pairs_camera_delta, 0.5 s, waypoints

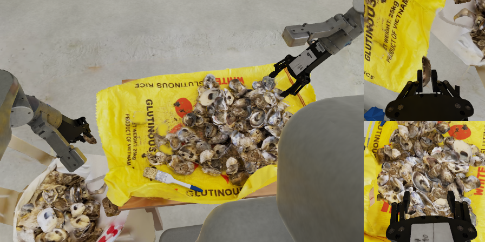R 266 -103 718, -56 55 62, -27 -82 50, 62. L -275 43 755, 23 32 92, -80 60 0, 14. Camera 782, 0 -52 -86

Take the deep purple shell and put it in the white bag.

R: position x=+5 y=-1 z=-1 rotation rx=+0.5 ry=+0.6 rz=-0.2 grip=+1 | L: position x=-96 y=+103 z=+42 rotation rx=-7.3 ry=-8.3 rz=+3.1 grip=-14
